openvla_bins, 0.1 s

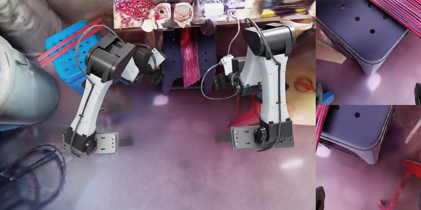R 313 -142 1050, -12 -30 95, 93 -37 0, 98. L -4 -182 1073, 48 -25 84, 67 72 -17, 97. Camera 823, -7 -16 -99

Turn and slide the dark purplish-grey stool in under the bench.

done
